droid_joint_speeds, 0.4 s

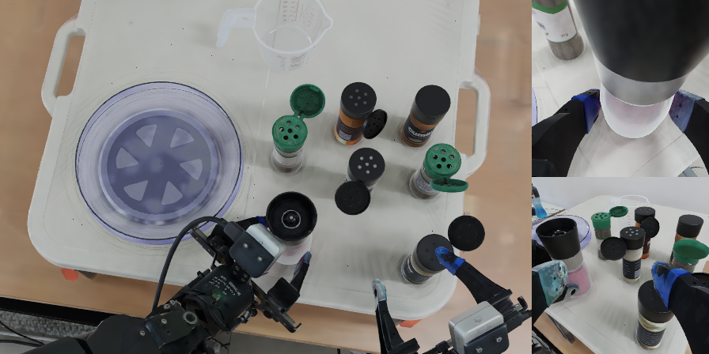R joints -30 40 -11 81 16 23 43, 216 -167 154, 81 58 -12, 58 -82 -4, 68. L joints -5 -10 58 55 -23 13 -16, 254 -38 33, 73 -52 -44, -58 -82 0, 55. Camera 58 -42 911, 29 5 -96, 16 -99 0

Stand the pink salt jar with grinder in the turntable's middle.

[0.00, 0.00, 0.00, 0.00, 0.00, 0.00, 0.00, 0.27, 0.04, -0.07, 0.01, 0.23, 0.01, 0.07, 0.14, 0.85]
